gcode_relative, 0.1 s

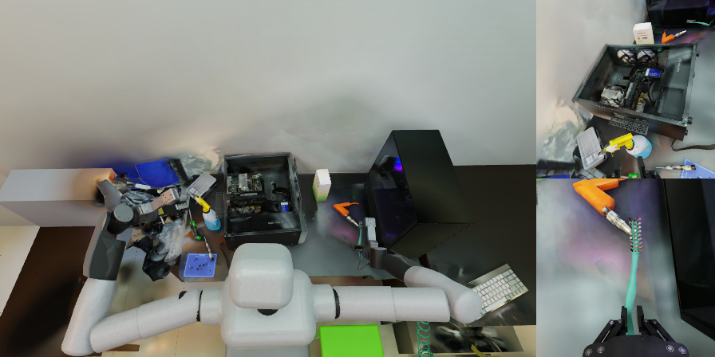R 288 -440 81, 43 -9 -90, -14 -99 3, 12. L 373 319 366, 50 -52 -69, -85 -42 -31, 23. Camera -120 5 1346, 53 -1 -85, -2 -100 0

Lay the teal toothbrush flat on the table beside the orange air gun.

T1 G91 G1 X11.5 Y6.5 Z3.3 A1.3 B-1.7 C-3.5 S4.6
T2 G91 G1 X0.0 Y0.0 Z0.0 A0.0 B0.0 C0.0 S23.5
